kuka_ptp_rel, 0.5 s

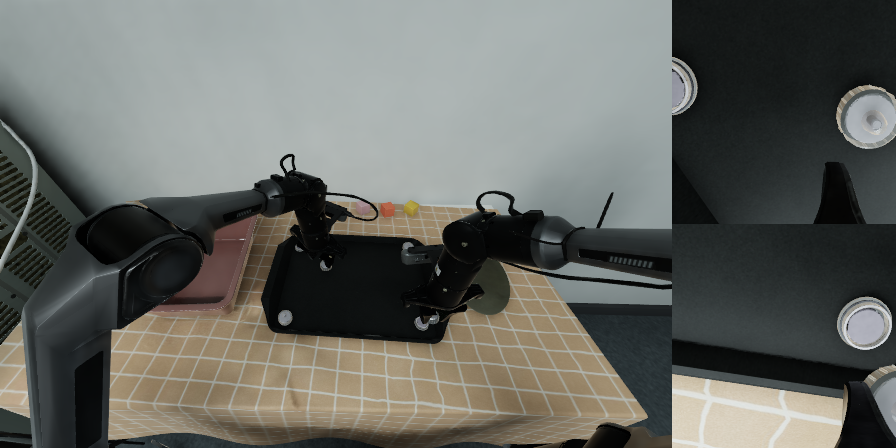R joints 27 91 -50 0 55 22, 228 -181 71, -3 -1 -100, 11 -99 0, 29. L joints -31 123 -97 -2 60 1, 383 42 60, 11 -10 -99, -56 -83 2, 44. Camera -2 13 534, 73 -1 -68, -1 -100 0

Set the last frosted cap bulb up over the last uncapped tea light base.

R: PTP_REL {A1 -0.89, A2 0.75, A3 0.20, A4 0.14, A5 -0.71, A6 -0.95}
R: GRIP(23.1)
L: PTP_REL {A1 0.01, A2 0.01, A3 0.59, A4 -0.03, A5 -0.62, A6 0.04}
L: GRIP(44.0)
